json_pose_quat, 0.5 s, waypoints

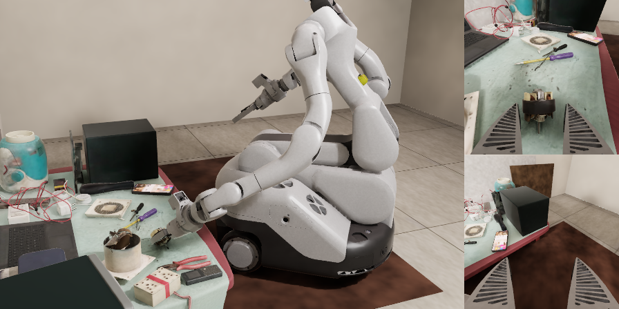R 348 -283 295, 79 -3 -62, -1 -100 3, 119. L 419 384 37, 66 -39 -65, -52 -86 -1, 86. Base. Camera -268 1819 913, 28 -90 -34, -96 -29 0
{"right": {"position": [0.348, -0.283, 0.295], "rotation": [0.018, 0.899, 0.002, 0.438], "gripper": 0.119}, "left": {"position": [0.419, 0.384, 0.037], "rotation": [0.111, 0.873, -0.245, 0.406], "gripper": 0.086}, "base": [0.000, 0.000, 0.000]}

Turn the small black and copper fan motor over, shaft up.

{"right": {"position": [0.348, -0.283, 0.296]}, "left": {"position": [0.432, 0.379, 0.026], "gripper": 0.044}}
